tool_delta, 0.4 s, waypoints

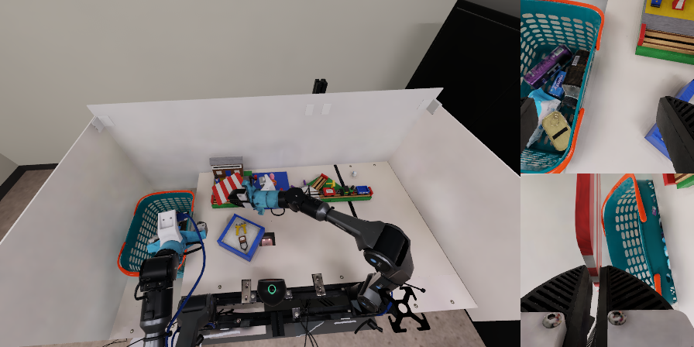R -111 626 377, -89 37 26, 33 92 -19, 5. L -267 641 264, -16 71 69, 97 -1 23, 89. Camera 866, -1 79 62, 100 1 0

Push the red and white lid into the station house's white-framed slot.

R545510556505533514495 L500500500500500500501
